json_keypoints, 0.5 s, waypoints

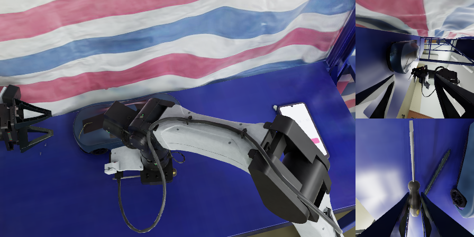R 293 -12 45, 2 2 -100, 99 -14 2, 23. L 445 211 106, 3 -97 -25, 2 -25 97, 78. Camera -22 10 833, 49 -11 -86, -23 -97 0
{"right": {"points": [290.5, -14.3, 165.4, 272.2, -9.2, 45.0, 314.7, -15.3, 45.9]}, "left": {"points": [441.0, 327.6, 135.3, 445.9, 199.3, 152.9, 443.9, 223.5, 58.2]}}

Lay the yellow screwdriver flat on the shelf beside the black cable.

{"right": {"points": [287.1, -14.0, 134.7, 276.0, -15.3, 14.8, 295.9, -17.7, 14.6]}, "left": {"points": [442.2, 327.2, 136.1, 446.2, 198.8, 153.3, 444.8, 223.5, 58.5]}}
